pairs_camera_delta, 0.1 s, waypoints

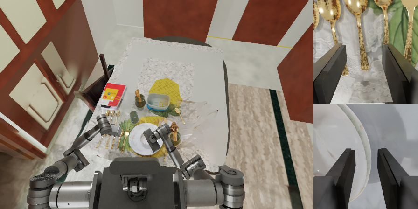R -52 283 1339, -16 34 93, 49 84 -23, 17. L -314 216 1298, 0 46 89, 97 21 -11, 28. Camera 1316, 3 -55 -83

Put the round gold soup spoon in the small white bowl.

R: position x=+31 y=+2 z=-51 rotation rx=+0.6 ry=-1.1 rz=-5.3 grip=+13 | L: position x=-50 y=-1 z=+8 rotation rx=+3.8 ry=+3.1 rz=+2.8 grip=-1
